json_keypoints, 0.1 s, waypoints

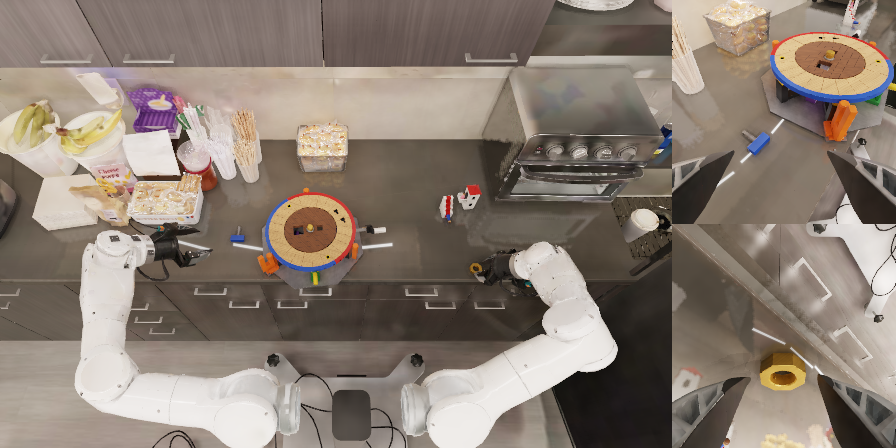R 452 -424 22, 34 38 -86, -73 68 1, 52. L 467 423 174, 49 -62 -61, -79 -62 0, 77. Camera -111 26 1234, 51 1 -86, 1 -100 -1
{"right": {"points": [410.9, -468.6, 125.9, 478.3, -448.1, 22.2, 425.5, -398.9, 22.8]}, "left": {"points": [408.3, 497.3, 247.2, 429.1, 393.0, 173.4, 505.3, 453.1, 173.7]}}

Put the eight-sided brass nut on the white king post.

{"right": {"points": [413.8, -465.3, 121.0, 480.8, -444.5, 17.3, 428.6, -396.1, 17.7]}, "left": {"points": [407.6, 497.0, 247.3, 428.9, 393.0, 173.1, 505.1, 453.5, 174.1]}}
